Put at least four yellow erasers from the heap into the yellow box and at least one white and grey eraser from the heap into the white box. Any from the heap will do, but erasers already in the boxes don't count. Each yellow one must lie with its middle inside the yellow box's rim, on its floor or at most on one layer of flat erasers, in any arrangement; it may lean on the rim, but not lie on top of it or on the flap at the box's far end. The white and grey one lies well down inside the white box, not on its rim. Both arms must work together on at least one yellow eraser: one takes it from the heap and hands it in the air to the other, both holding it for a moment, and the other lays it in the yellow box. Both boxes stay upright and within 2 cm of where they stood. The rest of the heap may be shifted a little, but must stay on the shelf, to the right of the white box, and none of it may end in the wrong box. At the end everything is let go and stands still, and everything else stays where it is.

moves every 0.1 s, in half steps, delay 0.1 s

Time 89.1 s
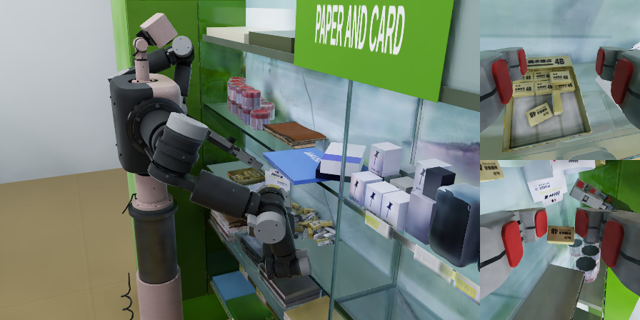C520 R528664618508486599402480505040e516620502 L516667699581557511520490403106e444549695

hold
hold
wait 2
L501498486496500500500e494494504
L505490444484500502500e484480507
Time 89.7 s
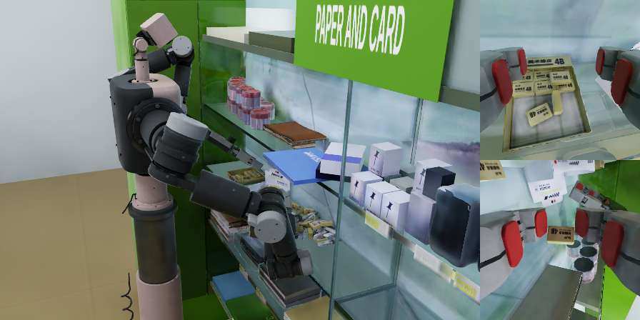C520 R528664618507486599402481504040e516620502 L516667698581558510520489403106e444548695

L512476395473500502500e474468505
L516458362468504500500e468464504
L512452363470508501500e468466504
L506462403480506501500e478476502
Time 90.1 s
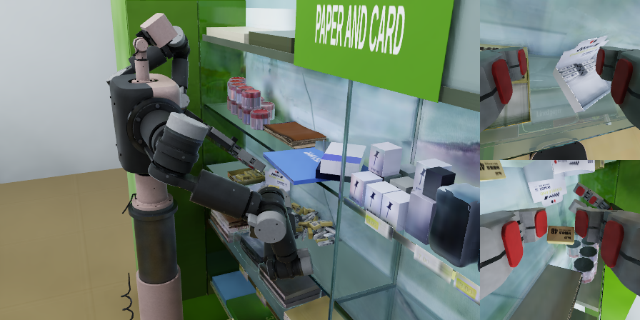C520 R528664618507486599402481504040e516620502 L518662674580560496518471406106e439543696

L504480463492502499500e491490501
L502494494
hold
hold
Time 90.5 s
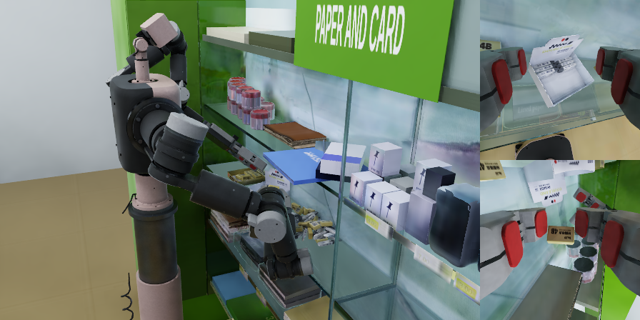C520 R528664618507486599402481504040e516620502 L518658666580560491516465408106e437540695

hold
L520492450493502497500e514508482
L550474331473506493500e537526439
L547466241457508494500e550540408
L520476284464506499500e537536422
L499492405485504500500e514516465
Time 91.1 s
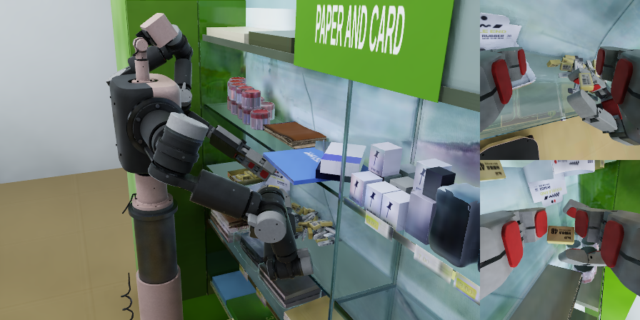C520 R528664618507486599402481504040e516620502 L527652629581553476511445417106e443544685

L498498484
hold
hold
hold
